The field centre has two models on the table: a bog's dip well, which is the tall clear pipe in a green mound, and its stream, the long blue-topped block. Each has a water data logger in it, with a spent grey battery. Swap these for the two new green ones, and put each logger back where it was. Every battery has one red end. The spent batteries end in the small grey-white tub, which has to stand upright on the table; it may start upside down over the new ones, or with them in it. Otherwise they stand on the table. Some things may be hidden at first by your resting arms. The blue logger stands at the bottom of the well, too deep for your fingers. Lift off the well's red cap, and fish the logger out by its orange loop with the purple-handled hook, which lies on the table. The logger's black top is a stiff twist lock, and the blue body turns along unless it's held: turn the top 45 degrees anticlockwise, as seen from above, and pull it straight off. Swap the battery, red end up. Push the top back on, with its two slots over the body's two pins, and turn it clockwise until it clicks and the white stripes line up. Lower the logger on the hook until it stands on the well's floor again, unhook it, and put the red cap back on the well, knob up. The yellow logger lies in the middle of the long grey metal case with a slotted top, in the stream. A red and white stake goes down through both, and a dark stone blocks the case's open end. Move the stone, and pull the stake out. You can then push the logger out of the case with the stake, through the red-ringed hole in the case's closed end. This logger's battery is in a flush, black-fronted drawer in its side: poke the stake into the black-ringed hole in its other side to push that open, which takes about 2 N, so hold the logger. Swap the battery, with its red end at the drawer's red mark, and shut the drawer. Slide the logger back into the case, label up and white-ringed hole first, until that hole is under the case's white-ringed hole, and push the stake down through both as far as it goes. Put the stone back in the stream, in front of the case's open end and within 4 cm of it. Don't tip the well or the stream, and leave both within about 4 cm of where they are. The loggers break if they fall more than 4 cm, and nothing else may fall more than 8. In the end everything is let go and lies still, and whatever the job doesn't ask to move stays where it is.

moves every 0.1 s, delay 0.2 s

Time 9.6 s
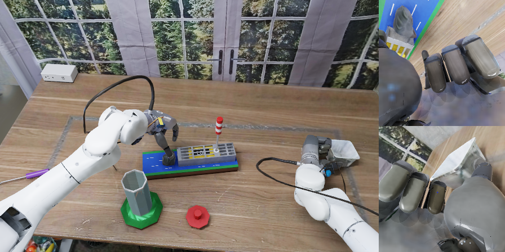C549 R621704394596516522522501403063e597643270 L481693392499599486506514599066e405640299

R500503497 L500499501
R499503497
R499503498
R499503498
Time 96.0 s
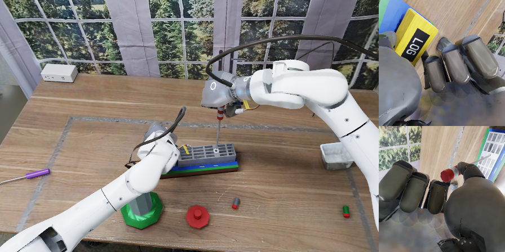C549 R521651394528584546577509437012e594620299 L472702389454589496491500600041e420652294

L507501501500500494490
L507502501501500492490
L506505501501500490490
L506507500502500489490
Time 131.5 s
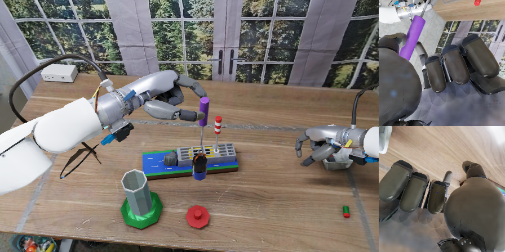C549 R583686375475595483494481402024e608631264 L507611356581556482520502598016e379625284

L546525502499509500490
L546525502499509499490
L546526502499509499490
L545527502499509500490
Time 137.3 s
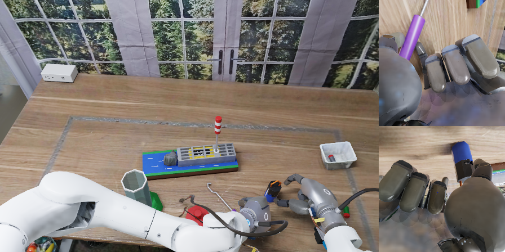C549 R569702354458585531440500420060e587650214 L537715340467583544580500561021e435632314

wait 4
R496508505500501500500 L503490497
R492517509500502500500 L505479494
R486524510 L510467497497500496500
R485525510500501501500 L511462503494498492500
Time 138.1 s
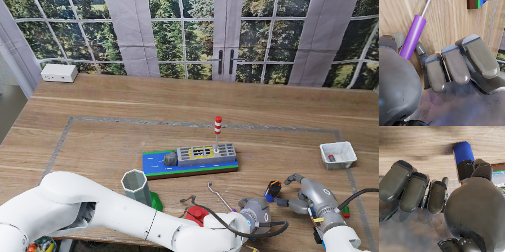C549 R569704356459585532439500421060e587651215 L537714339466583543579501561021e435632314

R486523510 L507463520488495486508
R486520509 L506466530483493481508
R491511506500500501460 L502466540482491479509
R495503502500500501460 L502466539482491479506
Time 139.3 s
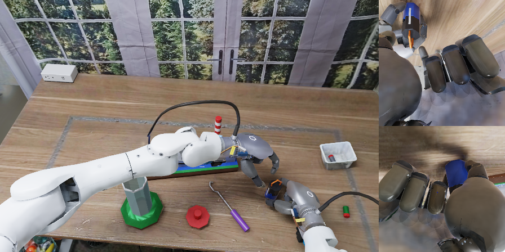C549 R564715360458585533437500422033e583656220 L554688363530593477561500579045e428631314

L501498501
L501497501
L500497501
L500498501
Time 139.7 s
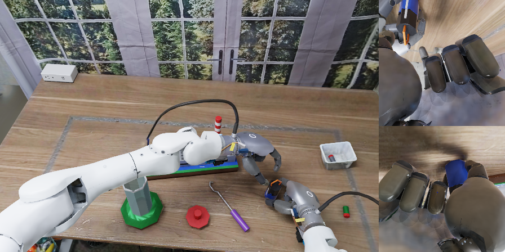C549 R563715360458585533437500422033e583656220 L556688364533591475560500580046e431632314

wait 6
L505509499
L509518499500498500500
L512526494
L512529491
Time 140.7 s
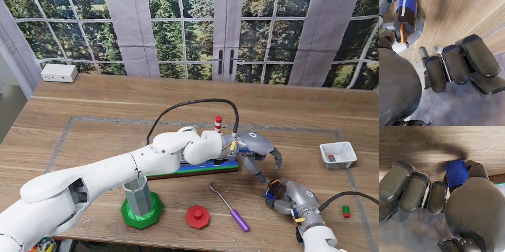C549 R563715360458585533437500422033e583656220 L556688365534591475560500580046e431632314

L510527491
L508524492
L504515494500500500460
L502507496500500500460
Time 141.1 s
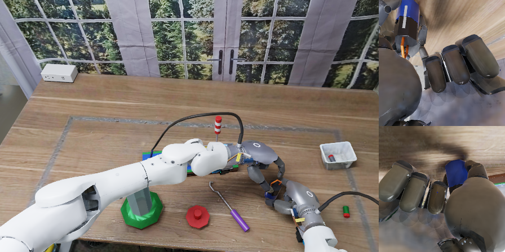C549 R563715360458585533437500422033e583656220 L561698363534591476558500581046e437635312

R498500499 L499505499500500501469
R498500499 L499505499500500501469
R498500499 L499505499500500501469
R498500499 L498505499
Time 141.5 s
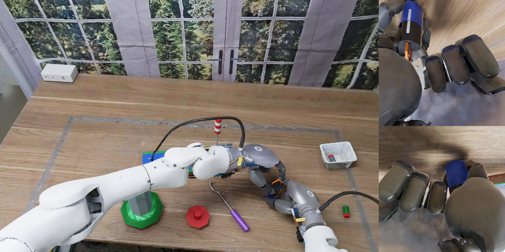C549 R564715360459585533437500422033e583656221 L562700362535590475559499581034e439636311

R498500499 L498505499
R498500499 L499505499
L499505500
L498505500
L498505500
L498505500
L498505500
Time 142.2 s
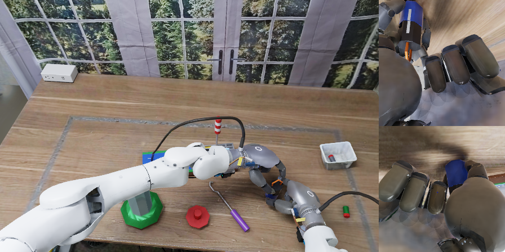C549 R564715360459585533437500422033e583656221 L562700362535590475559499581034e439637311

L498505500
L498505500
L498505500
L498505500
L498505500
L498505499500492501490
L498505499499484501490
R498500499 L498505497499480501490
R497500499 L497505497500480501490
R497500499 L497505497500481500490
R497500499 L497506497499481500490
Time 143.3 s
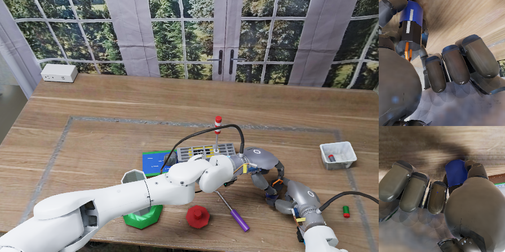C549 R564715360459585533437500422033e583656221 L563700362538591481545500590034e435641308

R498500500 L498506497499480501490
R498500500 L498506497499480501490
R498500500 L498505497499480500490
R497500499 L498505497499480500490
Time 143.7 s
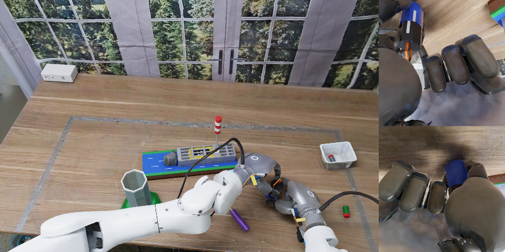C549 R564715360459585533437500422033e583656220 L563700362542591494516499599034e439649300

R497500499 L498506497499481501490
R498500500 L499506497499482501490
L499506497499490501490
R498500500 L498506498499496500490
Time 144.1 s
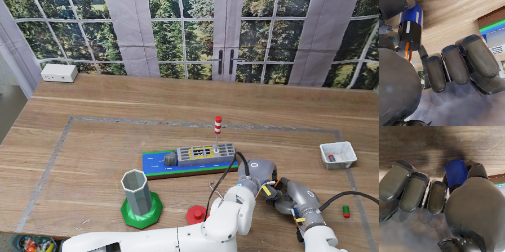C549 R564715360459585533437500422033e583656220 L563700361542590505489499599034e449653292

R498500500 L498505499
R498500500 L498506498
R498500500 L498505498
R498500500 L498505498
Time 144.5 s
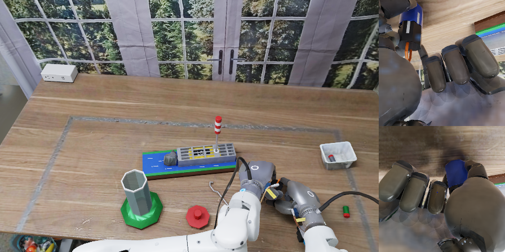C549 R564715360459585533437500422033e583656220 L563700361542590508483499598034e453654289

R498500500 L498505498
R498500500 L498505499
L498505499
L498505498
L498505498
L498505498
L498505499
L498500499
L499495499
L500491499
L502487500
R503501500 L503480500
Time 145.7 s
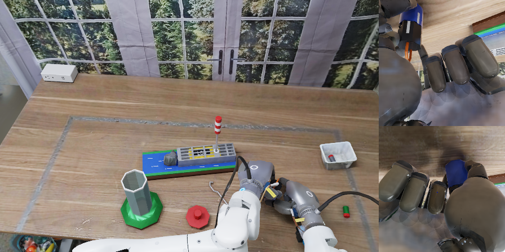C549 R563715360458585533438500422033e583656220 L562700361542591507482500598034e453654290

R503501500 L503476500
R503500500 L503474500
R503500501 L501476500e502497504
R503500500 L501485500e502500500
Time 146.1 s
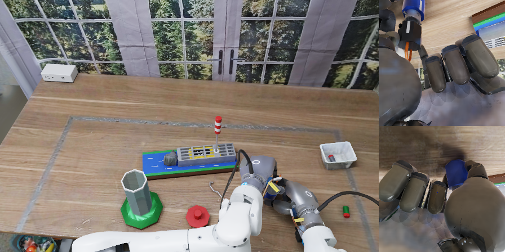C549 R563715360458585533438499422033e583656220 L562692361542591507482501598034e453652293

R503500500 L502495498
R503500500 L501501497
L501500498
L501500498
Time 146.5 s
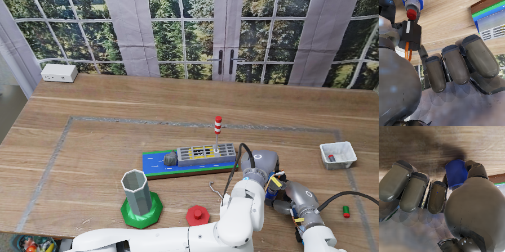C549 R563715360458585533438499422033e583656220 L562687362541591508482500598034e454651294

L501500498
hold
R500500500500500500524 L488499496
R500500500500500500524 L475499494
R500500500500500500519 L461500494
L456499491
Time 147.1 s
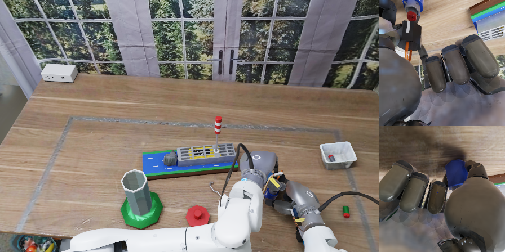C549 R563715360458585533438500422041e583656220 L560687361542590507482500598034e451651294

L461498492
L469499493e471509488
L483500496e485508489
L493503497
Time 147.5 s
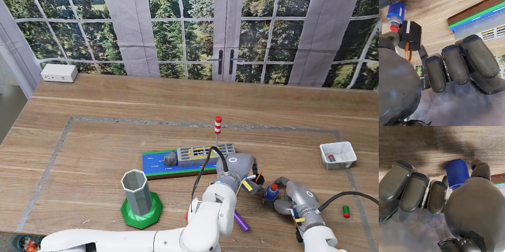C549 R563714360458585533437500422052e583656220 L544686358542591508482500598034e437654294

hold
hold
hold
hold
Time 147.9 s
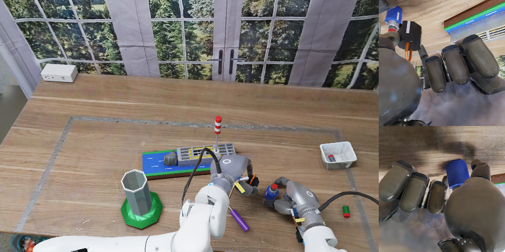C549 R563714360458585533437500422052e583655220 L542686357542591507482500598034e434655292

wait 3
R502490499
R504481497
R508468496
R509461494499500498500
R506460499494499490489
R501463505489498483489
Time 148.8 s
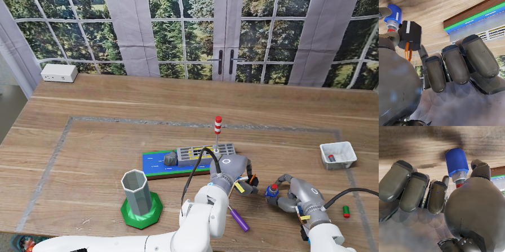C549 R565706358458585532437499422052e585654219 L541686357542591507482500598034e434655292

R495466510490498484487
R490472510493497487493
R492486506496498493500
R494493504
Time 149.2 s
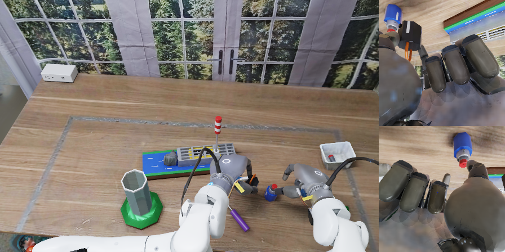C549 R567695359476596518438499422036e593650227 L541686357542591507482500598034e434655292

R497499501
hold
hold
hold
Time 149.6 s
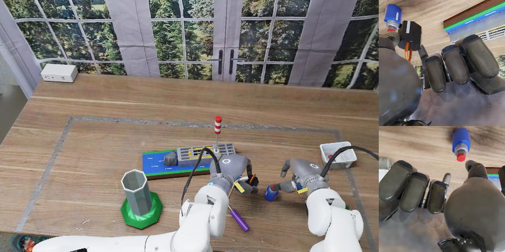C549 R566692360480597515439500421034e596649232 L541686357542591507482500598034e434655292

R497510502
R494521502
R492527502
R492526502
R496515502500500501467
R498506500500500501467
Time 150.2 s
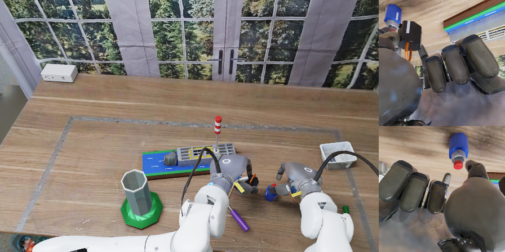C549 R564698361480597516439500421034e594651233 L541686357542591507482500598034e434655292

R500501500500500500491
R501501500500500500491
R501501500500500500491
hold
hold
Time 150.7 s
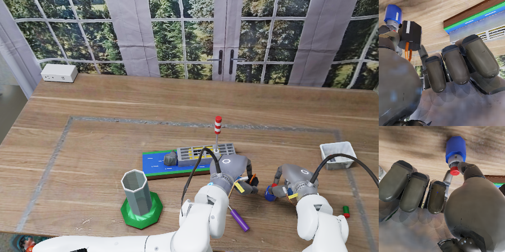C549 R563702361479597516439500421012e593652233 L541686357542591507482500598034e434655292

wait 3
R500490500
R500479500
R501474502
R503476505
R510484509500503499491
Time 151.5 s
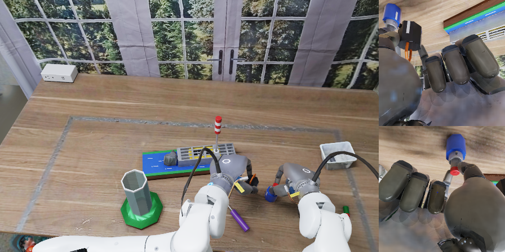C549 R563698361479597514439498421012e594651233 L541686357542591507482500598034e434655292

R516491512499506499491
R528494520498510498491
R537497524497513497491
R547494532496516496491
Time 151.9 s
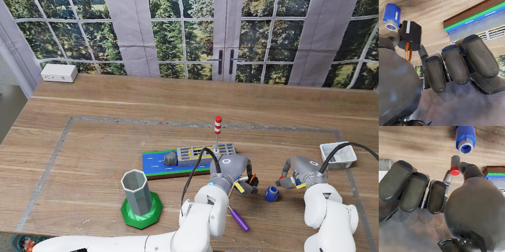C549 R569694363481597514434498425012e595650238 L541686357542591507482500598034e434655292

R552494536495518496491
R556493539496519496491
R555493539496519496491
R555494539495519496491
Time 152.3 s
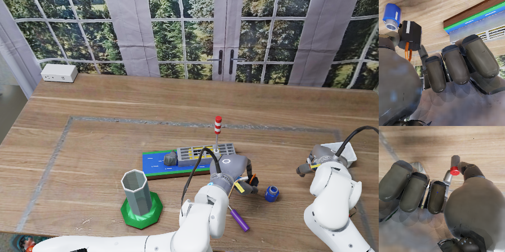C549 R589694374488599510418496443012e596649254 L541686357542591507482500598034e434655292

R556493540495519495491
R552492537496518496491
R546492534496517496491
R535494526497513497491
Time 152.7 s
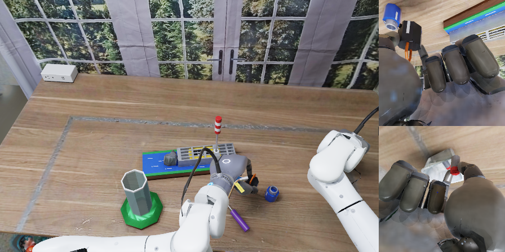C549 R612694386496600504405497468012e593644276 L541686357542591507482500598034e434655292

R525494521498509498491e479489533
R513495512499504499491e487495518
R503496506
R500496502
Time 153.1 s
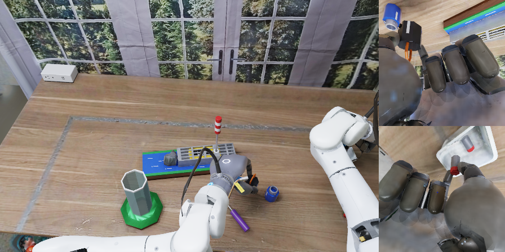C549 R625693394500600499401500483012e586639291 L541686357542591507482500598034e434655292

R499497502
R500497502
R500497502
R500497502
